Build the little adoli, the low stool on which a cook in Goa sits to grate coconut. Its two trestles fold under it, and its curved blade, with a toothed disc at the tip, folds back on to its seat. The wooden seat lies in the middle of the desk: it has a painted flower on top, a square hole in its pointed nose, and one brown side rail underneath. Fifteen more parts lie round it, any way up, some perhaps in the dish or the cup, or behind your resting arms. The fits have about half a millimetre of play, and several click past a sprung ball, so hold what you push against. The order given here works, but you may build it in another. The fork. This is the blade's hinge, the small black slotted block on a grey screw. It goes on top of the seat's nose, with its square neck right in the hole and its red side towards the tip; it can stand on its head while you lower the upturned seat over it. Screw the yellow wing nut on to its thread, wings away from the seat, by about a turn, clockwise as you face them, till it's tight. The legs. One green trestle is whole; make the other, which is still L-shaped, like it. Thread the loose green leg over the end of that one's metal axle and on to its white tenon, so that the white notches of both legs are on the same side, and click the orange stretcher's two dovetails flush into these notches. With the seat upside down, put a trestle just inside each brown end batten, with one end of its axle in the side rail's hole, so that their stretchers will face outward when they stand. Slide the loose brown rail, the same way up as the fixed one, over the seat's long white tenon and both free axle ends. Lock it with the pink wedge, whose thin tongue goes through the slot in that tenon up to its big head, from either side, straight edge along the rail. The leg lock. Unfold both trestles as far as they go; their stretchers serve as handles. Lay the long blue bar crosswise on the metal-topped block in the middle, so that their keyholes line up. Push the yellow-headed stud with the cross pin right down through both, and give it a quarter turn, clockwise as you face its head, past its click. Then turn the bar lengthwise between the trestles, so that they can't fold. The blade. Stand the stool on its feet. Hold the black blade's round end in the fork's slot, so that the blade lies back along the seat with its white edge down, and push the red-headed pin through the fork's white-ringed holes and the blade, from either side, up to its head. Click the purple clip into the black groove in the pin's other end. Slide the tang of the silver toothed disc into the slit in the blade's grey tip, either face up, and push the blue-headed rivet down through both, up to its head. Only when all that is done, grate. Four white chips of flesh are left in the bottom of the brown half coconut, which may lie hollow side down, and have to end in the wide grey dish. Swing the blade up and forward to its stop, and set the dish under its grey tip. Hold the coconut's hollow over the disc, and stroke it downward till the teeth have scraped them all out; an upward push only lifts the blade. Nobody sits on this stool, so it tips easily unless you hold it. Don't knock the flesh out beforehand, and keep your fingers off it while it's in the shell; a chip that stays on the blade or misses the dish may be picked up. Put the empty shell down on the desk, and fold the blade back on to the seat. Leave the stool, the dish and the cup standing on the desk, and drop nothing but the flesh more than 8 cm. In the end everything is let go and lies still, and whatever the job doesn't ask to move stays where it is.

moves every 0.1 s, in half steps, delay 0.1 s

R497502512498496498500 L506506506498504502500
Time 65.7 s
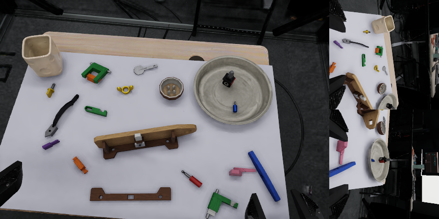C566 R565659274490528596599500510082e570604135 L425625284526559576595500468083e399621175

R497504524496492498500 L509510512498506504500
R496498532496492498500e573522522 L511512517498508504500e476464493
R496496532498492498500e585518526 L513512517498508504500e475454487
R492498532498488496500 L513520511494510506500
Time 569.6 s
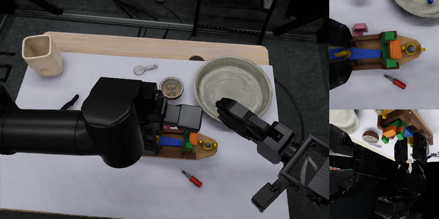C566 R533638314429524567474404506026e635582220 L497670302514599499485501401024e419604278

L502502496498494500500
hold
hold
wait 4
L500502496498500500514
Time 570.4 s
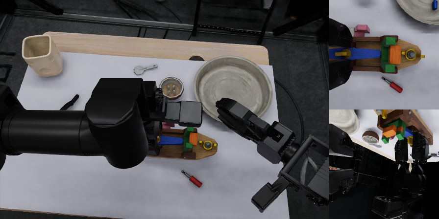C566 R533638314429524567474404506026e635582220 L497670302515599499490500400024e421606278

L500502496498500500511
L500502496500500500508
hold
hold
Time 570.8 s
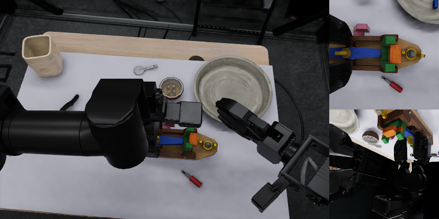C566 R533638314429524567474404506026e635582220 L497671302515599498490500400033e421606278

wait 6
L498480502
L494460502
L494448504
L494446504
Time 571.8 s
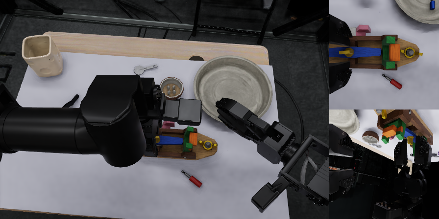C566 R533638314429524567474404506026e635582220 L496665302515599497489499401033e420602279

L498466502
L500486504e498464510
L500496498e500480506
L498492500e500500500
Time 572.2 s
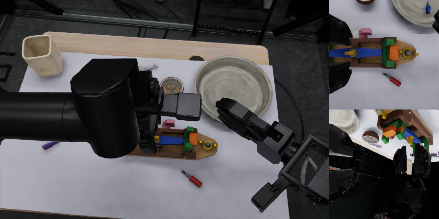C566 R533638314429524567474404506026e635582220 L495661302515599498489500401033e419596280

Le500516496
Le500522494
Le500522494
L492510500498498496500e484494493
L486518501498498492500e465498482
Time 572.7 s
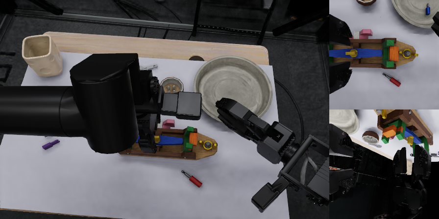C566 R533638314429524567474404506026e635582220 L495661302516599498490500401033e418593280

L480520503499498490500
L484520499499500490500
L486520499499500490500
L488516501499500490500
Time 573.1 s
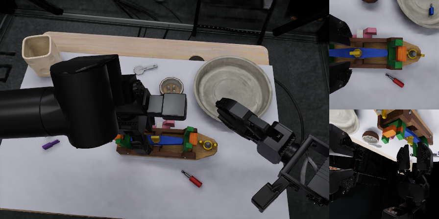C566 R533638314429524567474404506026e635582220 L492665302522597497490499400033e410594276

L490512501498500492500
L492512502500500492540e477494485
L492512502500500494540e477492485
L488510499498500496540
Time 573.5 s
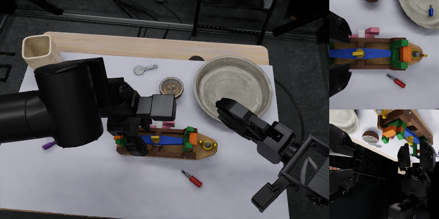C566 R533638314429524567474404506026e635582220 L489668303528596497491500400060e404595272

L492510502498500494523
L492510500498500494511
L492510500
L494510500500500496500
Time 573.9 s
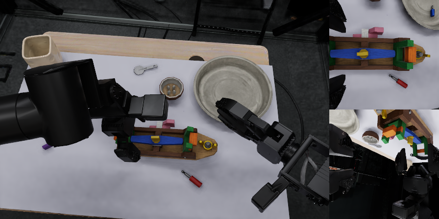C566 R533638314429524567474404506026e635582220 L488670303531595497490500400082e401595269

L496508500
L494508500500500496500
L496506500
L494508500498500498500
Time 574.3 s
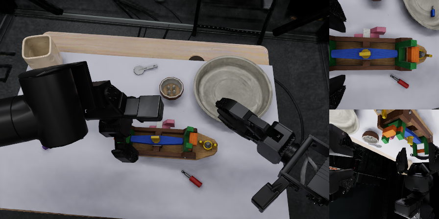C566 R533638314429524567474404506026e635582220 L487671303534594497490500400083e399596267

L496506500498500496500
L496508500
L494508500500500496500
L496506500
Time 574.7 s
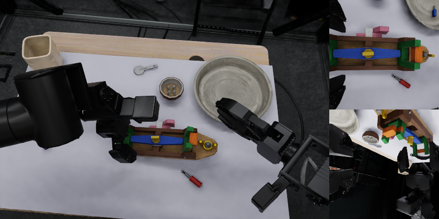C566 R533638314429524567474404506026e635582220 L486672303536593496490500400083e397596266

L494508502500500498500
L498508500498500496500
L496506500
hold
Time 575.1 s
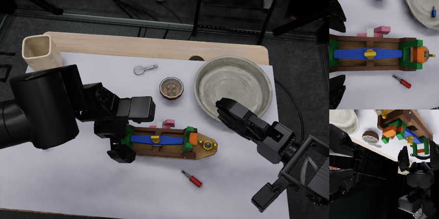C566 R533638314429524567474404506026e635582220 L485673303538592496490500400083e396596264

hold
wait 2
L504506500
L506512500
L508514498
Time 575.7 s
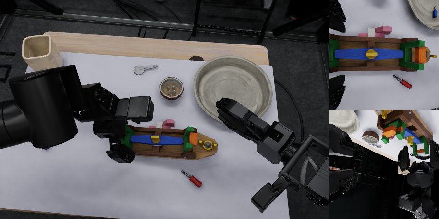C566 R533638314429524567474404506026e635582220 L485675304538592496491499400083e396597264

L508514498
L508512498
L508510498
L508510498
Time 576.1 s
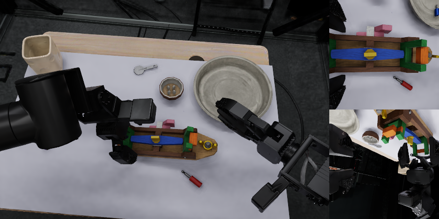C566 R533638314429524567474404506026e635582220 L486677303538592496491499400083e396598264

L506510500
L506508498
L506508500
L506508498
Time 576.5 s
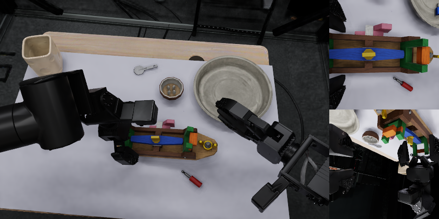C566 R533638314429524567474404506026e635582220 L487678303538592496491499400083e397599265

L506508498
L506508498
L506508500
L506508500
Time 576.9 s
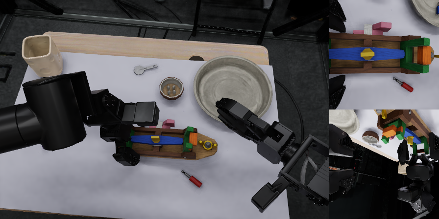C566 R533638314429524567474404506026e635582220 L488680303538592496491499400083e398600265

L506508500
L504508498
L504506498
L504504500
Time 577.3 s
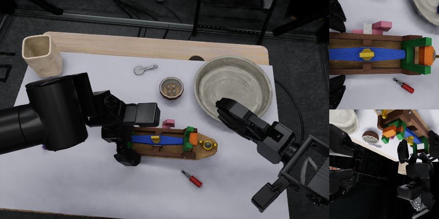C566 R533638314429524567474404506026e635582220 L488681303538592496491499400083e398600265

L504502500
hold
hold
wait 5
L500500500502500500460
